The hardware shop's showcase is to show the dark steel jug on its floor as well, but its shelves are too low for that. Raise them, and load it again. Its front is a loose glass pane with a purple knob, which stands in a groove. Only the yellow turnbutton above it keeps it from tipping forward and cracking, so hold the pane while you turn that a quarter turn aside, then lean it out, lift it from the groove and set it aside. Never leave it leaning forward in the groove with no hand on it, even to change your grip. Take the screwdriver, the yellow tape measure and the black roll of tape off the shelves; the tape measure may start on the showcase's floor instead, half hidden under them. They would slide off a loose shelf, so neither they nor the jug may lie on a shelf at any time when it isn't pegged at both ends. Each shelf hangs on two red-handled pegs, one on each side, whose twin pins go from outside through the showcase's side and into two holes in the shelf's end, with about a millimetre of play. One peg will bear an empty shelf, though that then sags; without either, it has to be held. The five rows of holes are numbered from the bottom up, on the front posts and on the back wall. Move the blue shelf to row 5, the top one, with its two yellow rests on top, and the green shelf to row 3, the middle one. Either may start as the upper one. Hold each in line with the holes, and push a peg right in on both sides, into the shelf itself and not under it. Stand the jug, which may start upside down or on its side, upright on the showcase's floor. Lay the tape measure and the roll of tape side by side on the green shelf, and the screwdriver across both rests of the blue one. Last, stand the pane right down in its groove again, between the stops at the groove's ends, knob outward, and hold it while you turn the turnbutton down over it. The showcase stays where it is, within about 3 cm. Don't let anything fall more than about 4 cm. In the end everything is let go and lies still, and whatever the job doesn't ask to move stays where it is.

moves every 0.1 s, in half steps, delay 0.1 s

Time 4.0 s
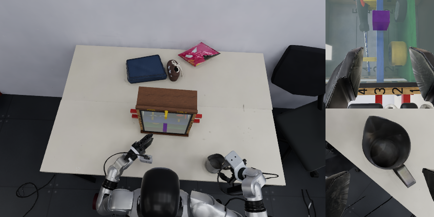C565 R575740289470587539579499562084e582705233 L494740327570500572500600500051e443751255

L524494501506506500500
L520494499504504500500
L516492497
L512494497
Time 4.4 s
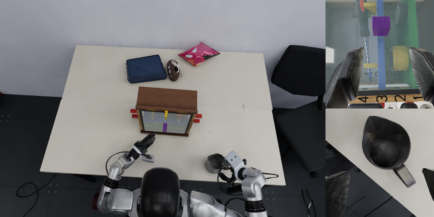C565 R575740289470587539579499562084e582705233 L496740327571500570498600502051e444751257

L510490495
L508490498
L508490498
L506494498
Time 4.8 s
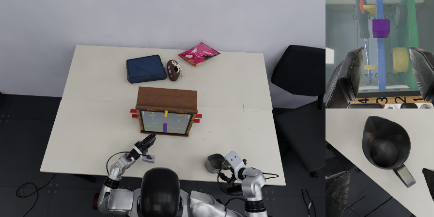C565 R575740289470587539579499562084e582705233 L497740327572500570498600502051e444752257

L504496498
hold
hold
hold
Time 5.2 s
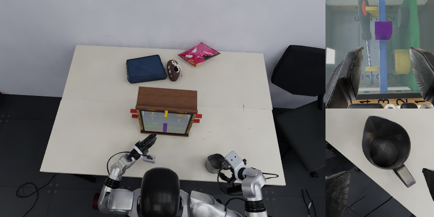C565 R575740289470587539579499562084e582705233 L498739327572499570499600502051e445752257

hold
R497514510500498500500
R493528522500494500500
R489538525500494500500
R485540523
R483540517
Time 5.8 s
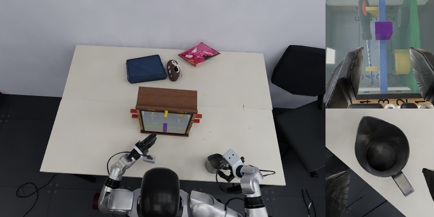C565 R575745292471587539577498563084e583706235 L498739327572499570499600502051e445752257

R481538517
R481536513
R483530513
R485526511
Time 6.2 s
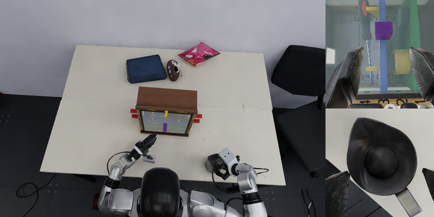C565 R572751295471587539577498563084e584707238 L498739327572499570499600502051e445752257

R488514507
R490512505
R490510506
R488512509
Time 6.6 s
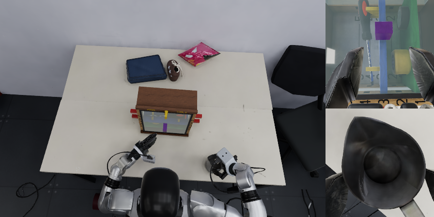C565 R571755296471588538578498563084e584708239 L498739327572499570499600502051e445752257

R488512509
R488512509
R490508506
R492502504
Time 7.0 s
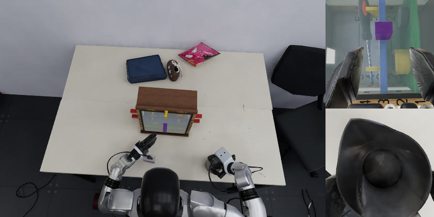C565 R570757297471588538577498563084e584708240 L498739327572499570499600502051e445752257

R494498502
R494496502500496502460
R494496504500496502460
R496496504502498500460
